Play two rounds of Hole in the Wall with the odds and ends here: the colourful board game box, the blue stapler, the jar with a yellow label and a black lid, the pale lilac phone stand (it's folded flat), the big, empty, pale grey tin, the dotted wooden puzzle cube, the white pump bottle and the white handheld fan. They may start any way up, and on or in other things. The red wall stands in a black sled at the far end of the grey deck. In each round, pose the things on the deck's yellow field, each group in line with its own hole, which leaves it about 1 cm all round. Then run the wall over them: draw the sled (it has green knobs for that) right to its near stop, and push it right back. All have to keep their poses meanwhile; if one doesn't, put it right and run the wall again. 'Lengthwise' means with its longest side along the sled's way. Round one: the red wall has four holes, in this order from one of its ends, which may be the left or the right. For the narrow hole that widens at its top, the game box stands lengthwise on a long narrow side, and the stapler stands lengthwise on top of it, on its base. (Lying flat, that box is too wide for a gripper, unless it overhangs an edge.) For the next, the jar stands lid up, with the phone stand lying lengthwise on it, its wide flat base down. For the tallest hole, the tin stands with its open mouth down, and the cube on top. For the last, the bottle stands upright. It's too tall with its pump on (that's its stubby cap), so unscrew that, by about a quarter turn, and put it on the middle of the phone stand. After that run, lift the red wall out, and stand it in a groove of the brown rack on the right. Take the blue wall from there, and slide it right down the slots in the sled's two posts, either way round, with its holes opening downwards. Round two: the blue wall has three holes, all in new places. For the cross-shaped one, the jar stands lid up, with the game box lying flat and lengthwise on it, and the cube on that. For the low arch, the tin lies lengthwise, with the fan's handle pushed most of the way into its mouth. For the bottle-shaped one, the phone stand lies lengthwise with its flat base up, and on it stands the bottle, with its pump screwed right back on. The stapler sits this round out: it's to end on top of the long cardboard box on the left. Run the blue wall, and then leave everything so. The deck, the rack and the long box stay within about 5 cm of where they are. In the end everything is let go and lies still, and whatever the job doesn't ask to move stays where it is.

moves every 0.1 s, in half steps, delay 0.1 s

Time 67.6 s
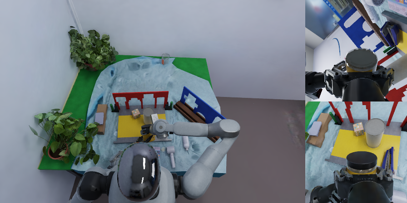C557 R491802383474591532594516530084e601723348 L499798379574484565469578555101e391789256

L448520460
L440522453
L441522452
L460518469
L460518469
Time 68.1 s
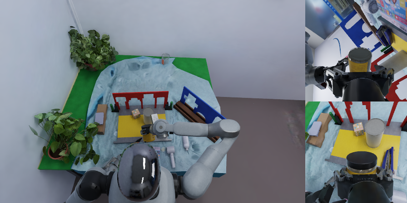C557 R491802383474591532594516529084e601723348 L488801369574484565469578555101e382779249

L448516462
L458520470
R490508513509500502490e496520502 L460520487490496510500
R480514525518502503490e488532509 L452518496487496517500
R467528530526504505490 L453516509482496524500
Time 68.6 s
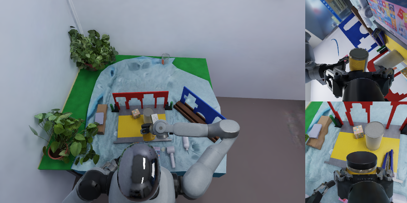C557 R491802386474589537594515530084e601725349 L478804363574489566465578552101e376770245

R459534537533502503490 L459512524478494528500
R456542534533502503490 L462506529477496530500
R458544538535502504490 L464504530477496530500
R459544539535502504490 L463506532478496531500
R459546539533502503490 L464506530478496531500
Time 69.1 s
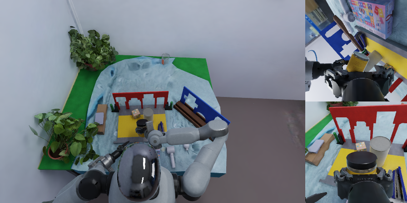C557 R480808398471571564594510531084e592737353 L467808369570522568443575534101e364756249

R460544542533504503490e448574508 L461506531477496533500
R461544543535504504490e448578502 L462504529476496532500
R460548542535504504490 L463502532478496531500
R461548543535504504490 L460502535480496530500
R463546545535504504490 L460504535478494531500
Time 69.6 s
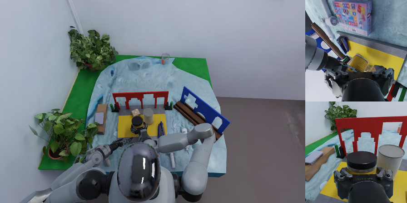C557 R470817409470545584595505531084e579753355 L457810376557555562423562515101e357750261

R466546544533504503490 L459506537480494532500
R477552530522504502490e459574471 L463506535478496531500
R489558514510502500490e481570462 L457508535478496531500
R500552503 L454506540478496531500
R500534503 L455508539478494531500
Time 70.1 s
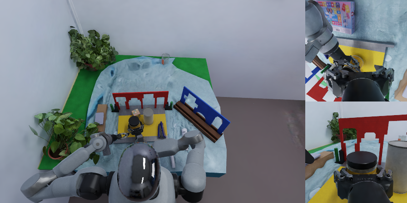C557 R464828417471527592595501530084e569768351 L448812383536580549408540502101e355754284

R494512501 L457506543478494531500
R496506499e502520484 L459508539477494530500e531520617
R498504496500500500519e506520482 L455508541478494531500e529498616
R502504497500502500519 L451510540477492533500
R501504498498502499517 L450512545482494524500
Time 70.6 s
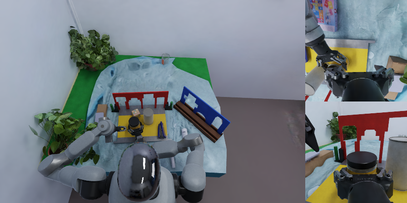C557 R463830417471526592595501530090e568772348 L438814390510594532401513493101e361760310

R501506498498500499506 L428512553488494519500e492434552
R500504497 L432516546489494514500e497456530
R500504497e504514488 L435514548494496508500
R501504498e505516486 L436514549
R502506497 L431514550
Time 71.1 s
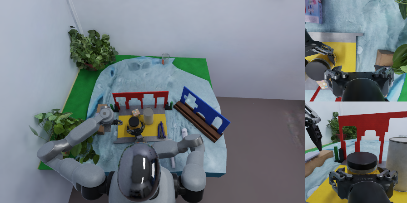C557 R463830417471526592595501530101e569773347 L426816401499597523400501491101e361748323

R502504497 L450508535e489466501
R500504497 L447508535e489460504
R500504497 L440512542
R500504497 L429514549
R500504497e503512487 L449510534
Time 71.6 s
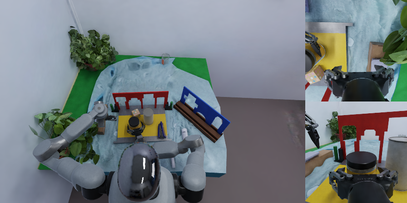C557 R464830417471526592595501530101e569774347 L416818410499597523400501491101e359743323

R500504497e503514487 L450508535e495472509
R504506498 L446510544e495452516
R503504500 L428510548500494503500
L443508532499494504500
L452508526
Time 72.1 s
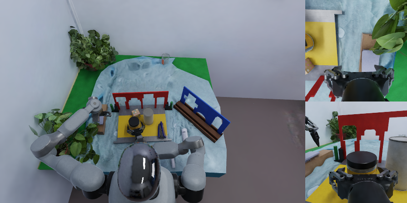C557 R463830417471526592595501530101e570775345 L403821421499597523400501490101e359734326

L459508527
L459506527
Re503510490 L466506521
Re504512488 L472504516
L475502513
